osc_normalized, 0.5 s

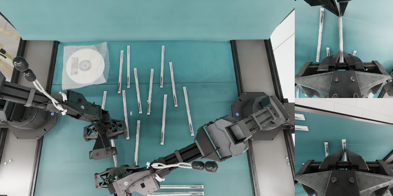R -223 104 41, 7 21 -97, -17 97 20, 7. L -95 132 42, -28 -5 -96, -17 99 0, 7. Camera -156 -16 796, 29 1 -96, 1 -100 -1

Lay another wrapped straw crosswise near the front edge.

[-0.040, -0.044, 0.041, 0.003, 0.011, 0.184, 0.84, -0.068, 0.047, 0.041, 0.004, 0.001, 0.205, 0.85]
